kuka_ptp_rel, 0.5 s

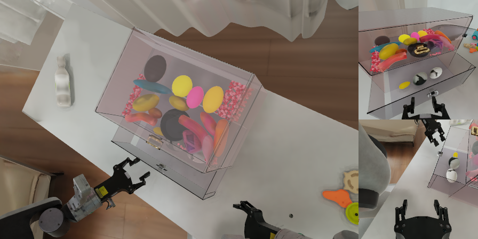R joints -17 70 -45 -125 12 5 22, 129 -69 122, 4 78 -63, 100 -5 1, 68. L joints -12 82 83 -111 -42 -21 7, 235 219 102, 56 -60 -58, -72 -69 2, 45. Camera 300 -198 847, 10 38 -92, 5 -93 -37

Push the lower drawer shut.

R: GRIP(69.4)
L: PTP_REL {A1 -2.64, A2 -2.86, A3 -2.02, A4 0.71, A5 -2.25, A6 4.63, A7 -1.77}
L: GRIP(46.2)
